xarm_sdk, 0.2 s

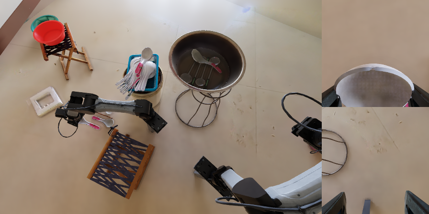R 270 -278 668, 44 -1 -90, 1 -100 2, 59. L -344 676 97, -18 36 -91, 93 37 -3, 68. Camera -133 11 1169, 25 24 -94, 69 -72 0
right.set_servo_cartesian([269.9, -277.5, 668.4, 179.0, -26.0, 0.9])
right.set_gripper_position(511)
left.set_servo_cartesian([-344.4, 675.7, 97.3, -178.0, -23.8, 111.1])
left.set_gripper_position(588)

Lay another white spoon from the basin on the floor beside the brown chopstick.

right.set_servo_cartesian([269.7, -277.4, 668.6, 179.1, -26.0, 0.9])
right.set_gripper_position(520)
left.set_servo_cartesian([-336.6, 665.5, 68.8, -176.9, -21.6, 112.2])
left.set_gripper_position(437)
